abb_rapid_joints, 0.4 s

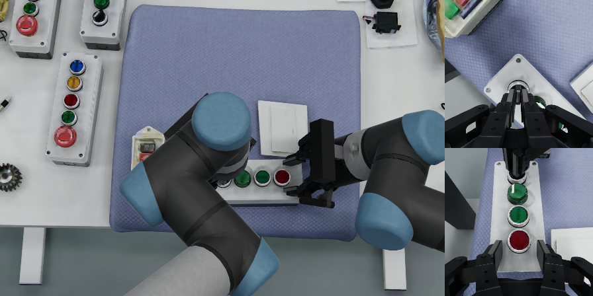R joints -201 -87 127 -116 -58 -115, 438 -135 125, 0 57 -82, 100 0 1, 41. L joints -227 -81 114 -123 -90 -93, 434 -18 143, 0 0 -100, 72 -69 0, 7. Camera 151 -19 1274, 28 0 -96, 1 -100 0
T_ROB_R: MoveAbsJ [-201.0,-87.0,127.4,-116.5,-57.7,-115.3], vmax, fine, tool0;
T_ROB_R: g_MoveTo 40.5;
T_ROB_L: MoveAbsJ [-226.9,-81.4,114.2,-122.7,-90.2,-93.1], vmax, fine, tool0;
T_ROB_L: g_MoveTo 7.0;

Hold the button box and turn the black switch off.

T_ROB_R: MoveAbsJ [-201.0,-86.9,127.5,-116.3,-57.8,-115.3], vmax, fine, tool0;
T_ROB_R: g_MoveTo 80.4;
T_ROB_L: MoveAbsJ [-226.9,-81.4,114.2,-122.6,-90.2,-93.2], vmax, fine, tool0;
T_ROB_L: g_MoveTo 47.1;
